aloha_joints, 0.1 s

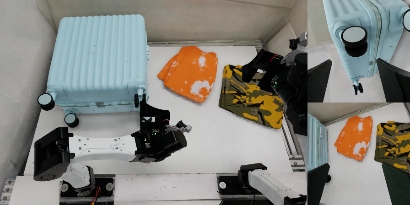R joints 7 54 86 -53 5 22, 255 -279 401, 94 3 -35, -9 -94 -32, 95. L joints -77 85 53 -24 -71 40, 227 79 208, 96 4 -26, -26 6 -96, 82. Camera -180 37 955, 51 1 -86, -1 -100 -1
[-1.345, 1.475, 0.932, -0.417, -1.247, 0.704, 0.86, 0.116, 0.936, 1.500, -0.921, 0.083, 0.380, 1.00]

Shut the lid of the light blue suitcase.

[-1.348, 1.467, 0.937, -0.428, -1.266, 0.692, 0.87, 0.116, 0.936, 1.500, -0.921, 0.083, 0.380, 1.00]
